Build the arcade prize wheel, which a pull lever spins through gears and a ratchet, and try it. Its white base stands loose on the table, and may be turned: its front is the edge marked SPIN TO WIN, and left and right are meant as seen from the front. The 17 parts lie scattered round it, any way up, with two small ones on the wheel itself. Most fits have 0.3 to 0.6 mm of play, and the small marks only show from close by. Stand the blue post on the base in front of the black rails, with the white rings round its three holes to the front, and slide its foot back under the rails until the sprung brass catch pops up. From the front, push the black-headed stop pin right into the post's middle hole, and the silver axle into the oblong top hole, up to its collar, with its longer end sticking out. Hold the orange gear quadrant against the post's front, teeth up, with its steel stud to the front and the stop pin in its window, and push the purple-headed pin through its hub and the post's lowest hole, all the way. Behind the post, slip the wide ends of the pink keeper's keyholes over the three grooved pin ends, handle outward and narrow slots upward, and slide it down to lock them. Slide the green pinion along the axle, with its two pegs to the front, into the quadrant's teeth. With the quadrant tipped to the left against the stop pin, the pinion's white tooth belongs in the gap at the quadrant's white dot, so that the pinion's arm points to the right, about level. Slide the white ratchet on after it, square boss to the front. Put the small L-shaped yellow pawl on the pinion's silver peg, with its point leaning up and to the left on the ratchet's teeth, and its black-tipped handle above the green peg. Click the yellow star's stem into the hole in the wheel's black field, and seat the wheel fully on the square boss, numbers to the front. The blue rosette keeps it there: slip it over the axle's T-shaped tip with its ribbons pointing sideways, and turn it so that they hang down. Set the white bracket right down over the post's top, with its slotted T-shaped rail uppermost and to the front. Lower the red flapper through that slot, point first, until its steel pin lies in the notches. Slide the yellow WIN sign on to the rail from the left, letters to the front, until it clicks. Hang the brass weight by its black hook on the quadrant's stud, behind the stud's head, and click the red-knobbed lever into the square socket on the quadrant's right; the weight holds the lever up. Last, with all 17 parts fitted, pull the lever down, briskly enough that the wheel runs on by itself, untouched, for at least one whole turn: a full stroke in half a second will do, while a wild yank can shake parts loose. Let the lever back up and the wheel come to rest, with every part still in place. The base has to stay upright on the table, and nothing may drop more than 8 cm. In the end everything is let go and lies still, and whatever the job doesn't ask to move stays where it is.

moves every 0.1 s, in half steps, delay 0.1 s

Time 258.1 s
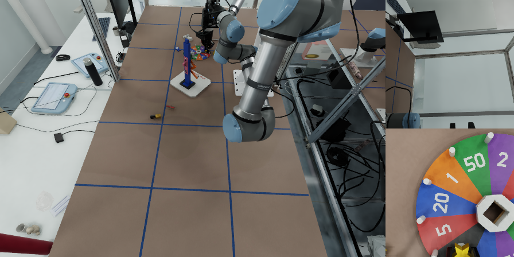C555 R534744625499600498434501575026 L524615535470506595503400507018

hold
R500502500500500500514
R500502500500500500513
R500502500500500500513
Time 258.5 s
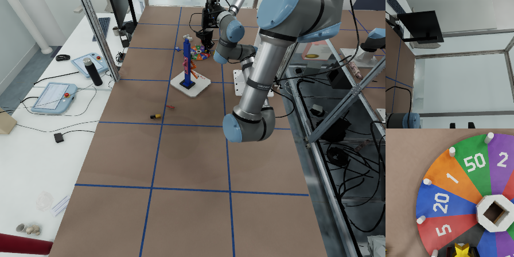C555 R534744625499600498434501575026 L524615535470506595503400507018

R500502500500500500513
R500502500502500500513
hold
hold
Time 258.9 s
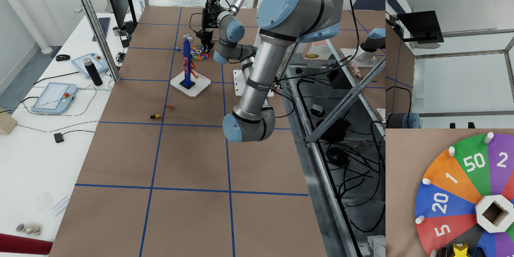C555 R534745625499600498434501575039 L524615535470506595503400507018

hold
R500482500
R500464500
R500446502
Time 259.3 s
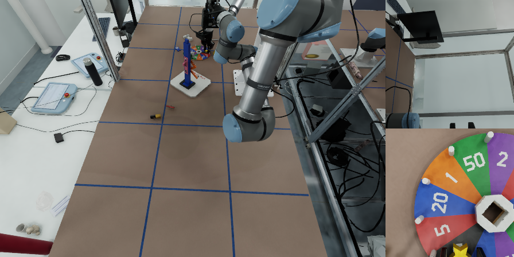C555 R534744625499600499434500575039 L524615535470506595503400507018

R500432504
R500436504
R500442504498500500500
R500460504
